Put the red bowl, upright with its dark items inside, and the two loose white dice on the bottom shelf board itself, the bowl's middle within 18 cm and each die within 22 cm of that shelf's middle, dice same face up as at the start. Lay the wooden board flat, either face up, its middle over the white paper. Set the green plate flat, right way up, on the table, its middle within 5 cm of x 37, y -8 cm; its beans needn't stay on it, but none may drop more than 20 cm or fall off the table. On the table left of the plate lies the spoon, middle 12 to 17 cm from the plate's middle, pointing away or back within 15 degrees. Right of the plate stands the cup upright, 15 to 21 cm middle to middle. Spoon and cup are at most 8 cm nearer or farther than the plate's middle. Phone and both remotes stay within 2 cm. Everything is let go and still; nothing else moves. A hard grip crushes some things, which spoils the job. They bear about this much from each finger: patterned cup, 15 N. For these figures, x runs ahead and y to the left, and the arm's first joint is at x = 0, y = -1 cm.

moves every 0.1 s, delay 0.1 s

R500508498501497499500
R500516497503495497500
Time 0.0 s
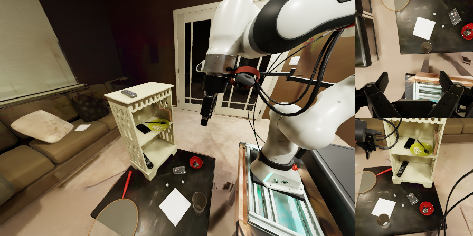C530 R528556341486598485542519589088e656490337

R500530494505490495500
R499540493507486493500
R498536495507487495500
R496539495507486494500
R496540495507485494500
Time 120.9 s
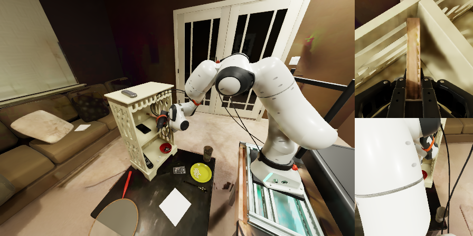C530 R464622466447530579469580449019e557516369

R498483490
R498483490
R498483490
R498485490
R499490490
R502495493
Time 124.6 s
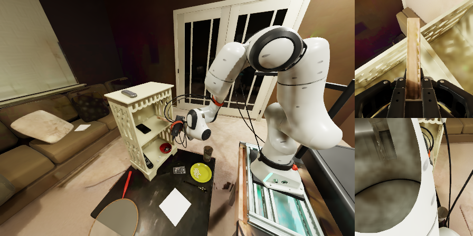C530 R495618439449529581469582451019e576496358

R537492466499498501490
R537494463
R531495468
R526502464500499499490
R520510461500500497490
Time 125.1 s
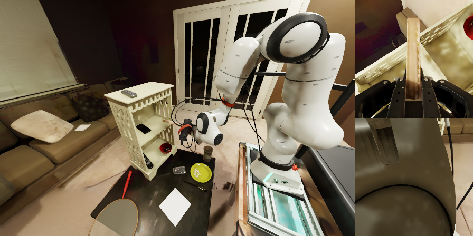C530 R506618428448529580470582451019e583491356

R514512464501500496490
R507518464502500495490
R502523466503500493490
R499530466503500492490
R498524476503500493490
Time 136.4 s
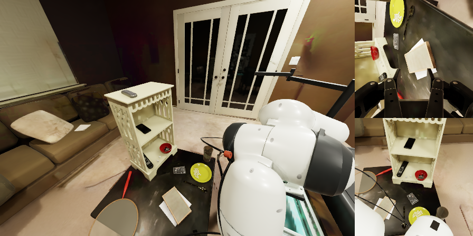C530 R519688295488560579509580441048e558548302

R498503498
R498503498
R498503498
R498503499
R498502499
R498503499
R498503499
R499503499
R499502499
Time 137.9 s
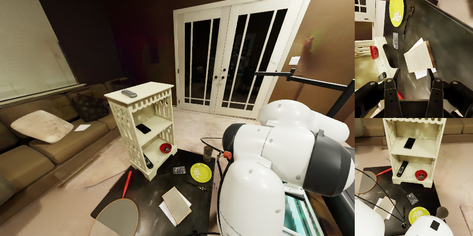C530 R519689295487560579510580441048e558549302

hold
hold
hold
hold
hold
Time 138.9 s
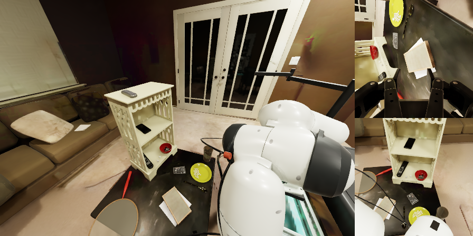C530 R519689295487560579510580441048e558549302

hold
hold
hold
hold
hold
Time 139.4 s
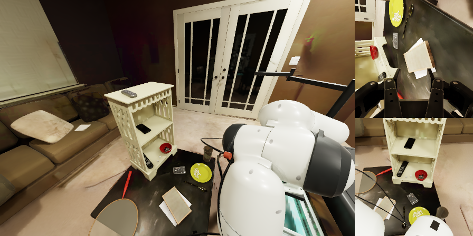C530 R519689295487560579510580441048e558549302

done
